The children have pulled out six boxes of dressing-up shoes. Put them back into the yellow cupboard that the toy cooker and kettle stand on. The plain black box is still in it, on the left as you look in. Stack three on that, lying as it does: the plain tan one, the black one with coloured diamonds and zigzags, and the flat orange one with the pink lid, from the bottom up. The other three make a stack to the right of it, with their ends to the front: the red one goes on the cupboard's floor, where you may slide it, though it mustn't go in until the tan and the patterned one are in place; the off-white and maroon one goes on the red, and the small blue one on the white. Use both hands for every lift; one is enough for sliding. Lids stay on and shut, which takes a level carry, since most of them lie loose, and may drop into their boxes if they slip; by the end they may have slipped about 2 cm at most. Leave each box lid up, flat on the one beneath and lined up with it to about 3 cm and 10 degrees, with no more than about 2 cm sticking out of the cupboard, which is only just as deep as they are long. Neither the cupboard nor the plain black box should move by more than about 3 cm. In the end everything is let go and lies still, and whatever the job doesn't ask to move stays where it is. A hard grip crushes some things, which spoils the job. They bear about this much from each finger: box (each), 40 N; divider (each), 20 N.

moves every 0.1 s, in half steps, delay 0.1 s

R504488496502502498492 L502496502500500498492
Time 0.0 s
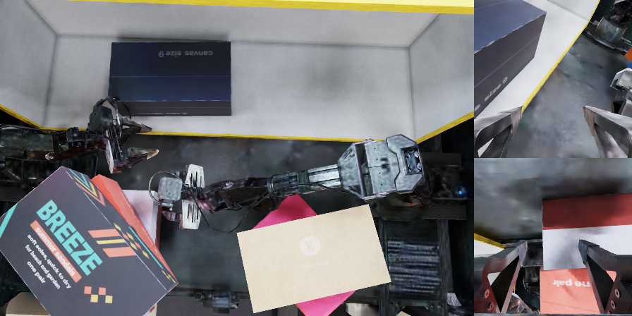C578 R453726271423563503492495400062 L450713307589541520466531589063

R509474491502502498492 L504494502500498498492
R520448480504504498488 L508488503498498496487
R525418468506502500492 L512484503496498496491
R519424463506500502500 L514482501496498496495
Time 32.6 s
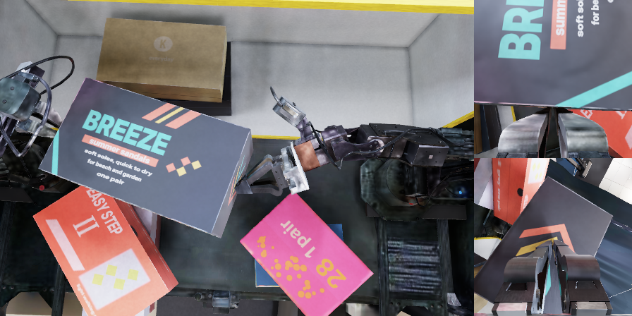C578 R499647270407525472490411455000 L428652293557579478529506595000

R489534638494520500500 L522480552495498486500
R487534639494520502500 L522478554495498486500
R485532609492518497500 L520476528495502486500
R481538605490516495500 L518476528497504484500
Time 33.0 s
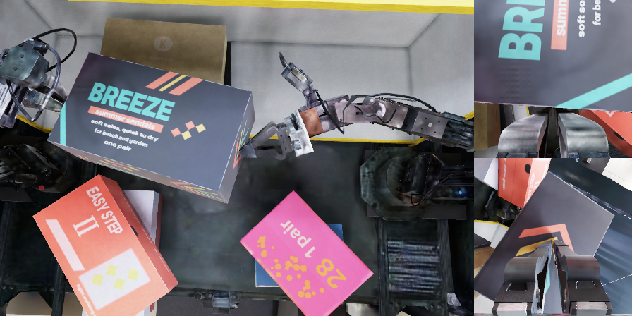C578 R501647285405521477492412454000 L428653305557580480524507597000

R477542606490510495500 L515476533499504482500
R478538593490510495500 L516474521499504484500
R476532596490510497500 L516474523499504484500
R474522596490506501500 L515472531501506482500
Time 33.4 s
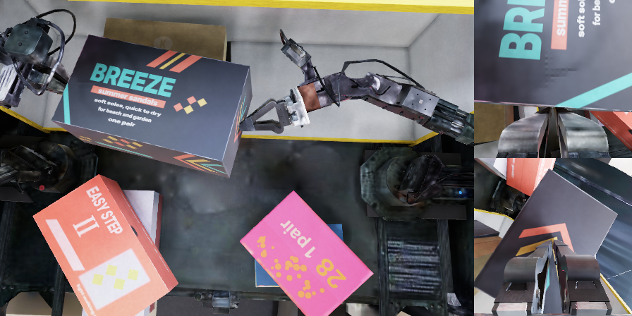C578 R501650297405521478491412454000 L427655314558580482520508598000

R475518582490508499500 L518472520501506482500
R475518586490508499500 L518472522501506482500
R473516588492504501500 L520472528502508480500
R474516572490502501500 L523470516502510480500
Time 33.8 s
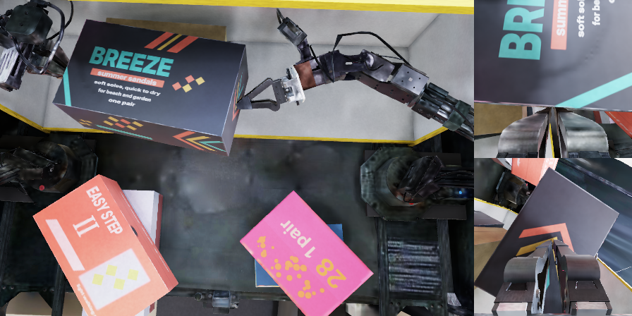C578 R500651308405521478491412454000 L425656323558580484517508598000

R474516576490502503500 L522470520501508482500
R470514578492500503500 L522470526504510480500
R471512562492500503500 L525470512504510480500
R471512562490500503500 L527470516506510480500
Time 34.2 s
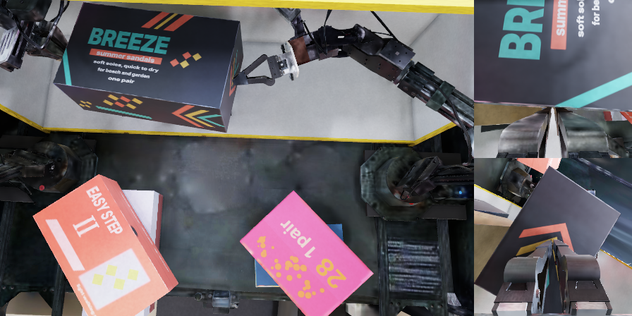C578 R498653321405521478491412454000 L423658333558580485513509599000

R467510565492496505500 L528470524506510480500
R468508550492498505500 L531468513506510480500
R466510549492496505500 L531472515506510480500
R462510551491492507500 L532474525508512481500
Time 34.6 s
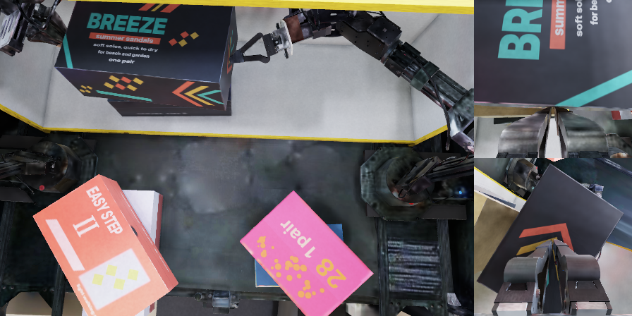C578 R496656333405521478491411455000 L421659341558580486510510599000

R463506533491494507500 L535472513508512481500
R461512531491494507500 L537480513508512481500
R457520531493490507500 L536488521510510481500
R458536523493490507500 L541502515508510481500
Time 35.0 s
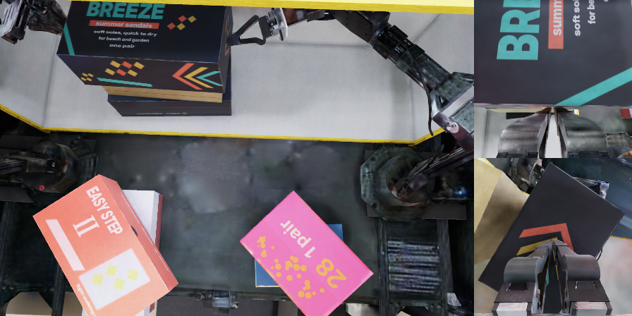C578 R495660344405520477492411455000 L419662349559580487508510599000

R460548503491492507500 L544510502508512481500
R464538479491492507500 L545508484505514482500
R463528467491492507500 L546500478505514484500
R463516459489492507500 L546490474505514484500
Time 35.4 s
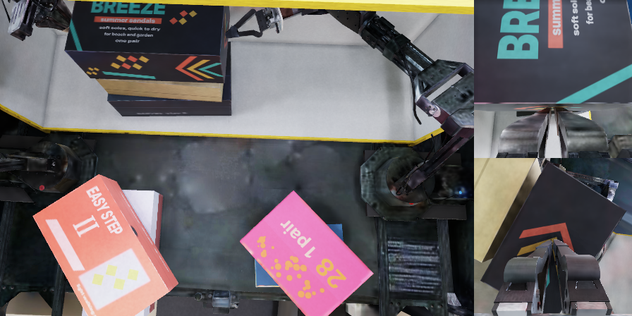C578 R494667352405520477493412453000 L419668354561579489507508599000

R463510457490492505500 L546482472505512484500
R471506463490494503500 L534486479505510488500
R480504474490496503500 L521488486505508492500
R490502479490496503500 L509492489502506496500
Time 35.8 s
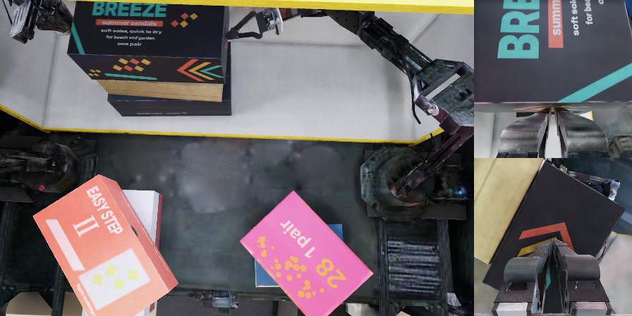C578 R494669352405520477493412453000 L419669354561579490507507600000

R497502484492498503500 L497492492502504498500
R501500486492498503500 L495492492504502498500
R507492489494498503500 L487486493
R513486491494500503500 L481482492
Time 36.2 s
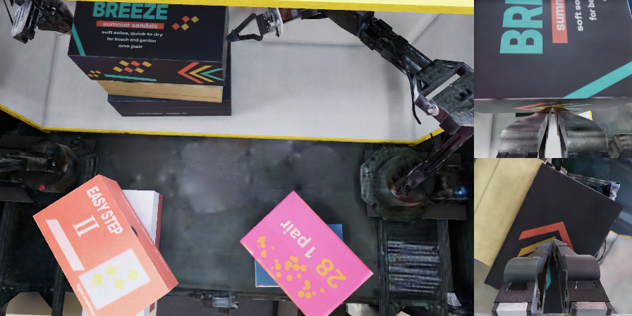C578 R495670351405520476493411454000 L418670354561579489509508599000

R517486493494500503500 L478480494
R516488497494502503500 L482480495
R518490501494502503500 L484476495506500498500
R520486506494504503500 L484474495506500498500
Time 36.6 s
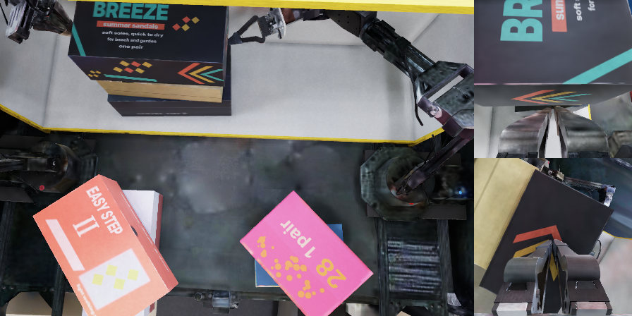C578 R496669349405519474494411455000 L416670353560579488509509599000

R522486506494504503500 L482472495506500498500
R520486506494504502500 L484474497508500497500
R516490505494504502500 L490476495508500497500
R512494505496504502500 L494478496508500499500
